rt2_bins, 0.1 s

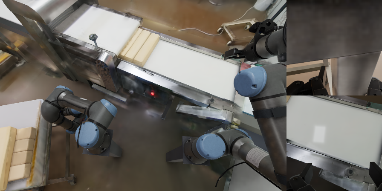R 368 -371 427, 49 0 -87, -1 -100 -1, 88. L 254 914 -366, -10 92 -37, 99 10 0, 53. Camera -119 29 920, 46 2 -89, 9 -100 2

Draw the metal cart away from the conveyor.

0 128 128 128 128 128 128 0 127 130 128 128 128 128 103
